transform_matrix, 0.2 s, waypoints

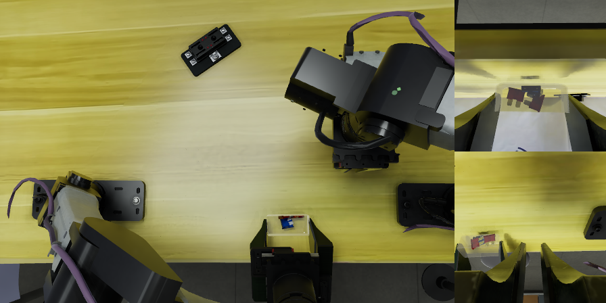R 59 -121 91, -1 -1 -100, -1 -100 1, 15. L -42 -34 27, 49 3 -87, -3 100 2, 66. Camera -2 -1 697, 13 10 -99, 1 -100 -10
right matrix: 1.000 -0.005 -0.007 0.059 -0.005 -1.000 -0.012 -0.121 -0.007 0.012 -1.000 0.091; gripper: 0.015
left matrix: -0.870 -0.028 0.492 -0.042 -0.016 0.999 0.029 -0.034 -0.492 0.018 -0.870 0.027; gripper: 0.066

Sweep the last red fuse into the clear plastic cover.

right matrix: 1.000 -0.009 -0.004 0.059 -0.009 -1.000 -0.022 -0.121 -0.004 0.022 -1.000 0.092
left matrix: -0.886 -0.020 0.463 -0.051 -0.010 1.000 0.022 -0.040 -0.463 0.015 -0.886 0.018; gripper: 0.026
